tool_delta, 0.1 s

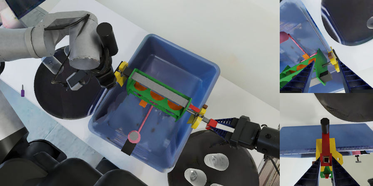R 284 772 94, -65 67 36, -50 -2 -87, 26. L -117 684 247, -1 100 0, -51 0 86, 58. Camera 935, 0 96 27, 100 0 0

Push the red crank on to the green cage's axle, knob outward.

R496500504500500500474 L500500500500500500501
